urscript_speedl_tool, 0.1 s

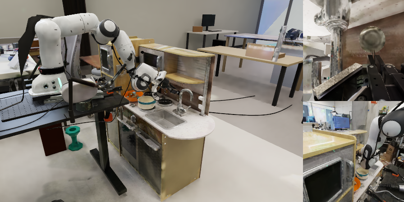R 197 518 1338, 81 58 5, -6 0 100, 8. Camera 718, 0 40 92, 100 0 0

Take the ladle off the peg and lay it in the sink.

speedl(in_tool([0.079, 0.012, -0.117, 0.02, 0.49, 0.00]), a=5)
rq_move(255)
